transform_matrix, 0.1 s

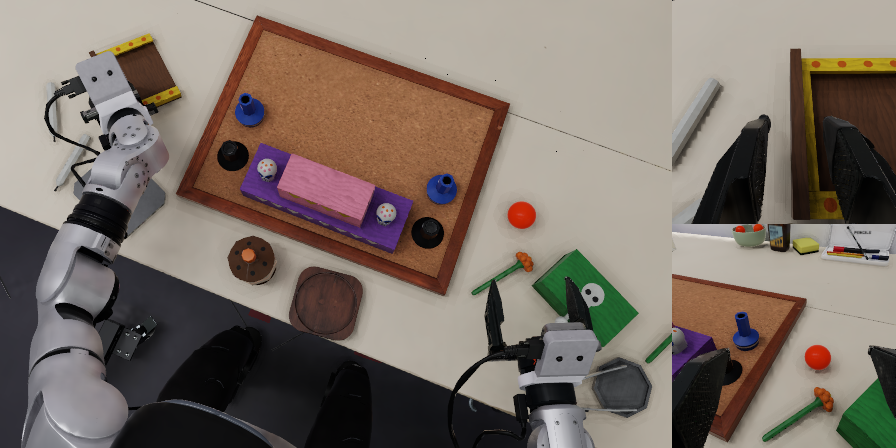R 308 -222 149, 90 39 -21, 40 -92 -1, 81. L 380 395 41, 50 70 -51, 77 -63 -11, 30. Camera 147 -46 849, 21 8 -97, 37 -93 0
right matrix: 0.199 0.399 0.895 0.308 0.075 -0.917 0.392 -0.222 0.977 -0.011 -0.213 0.149; gripper: 0.081
left matrix: 0.398 0.770 0.498 0.380 0.334 -0.628 0.704 0.395 0.854 -0.114 -0.507 0.041; gripper: 0.030

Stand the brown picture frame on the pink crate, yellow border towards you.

right matrix: 0.199 0.399 0.895 0.308 0.075 -0.917 0.392 -0.222 0.977 -0.011 -0.212 0.149; gripper: 0.082
left matrix: 0.394 0.771 0.500 0.380 0.334 -0.627 0.704 0.394 0.856 -0.110 -0.504 0.040; gripper: 0.000
